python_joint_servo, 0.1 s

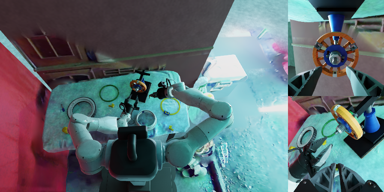R joints 25 -32 -47 -100 118 25 16, 459 -122 229, 29 70 -66, 50 -70 -51, 7. L joints 28 -59 28 -93 126 37 -60, 500 3 166, 94 -35 1, 35 94 0, 44. Camera -169 -33 1320, 50 -3 -86, -5 -100 0
right.servo_j([0.437, -0.553, -0.829, -1.746, 2.064, 0.433, 0.281])
right.gripper.move(0.007)
left.servo_j([0.497, -1.022, 0.487, -1.630, 2.197, 0.650, -1.054])
left.gripper.move(0.044)

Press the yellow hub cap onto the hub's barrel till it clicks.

right.gripper.move(0.000)
left.servo_j([0.499, -1.011, 0.493, -1.645, 2.210, 0.647, -1.066])
left.gripper.move(0.045)
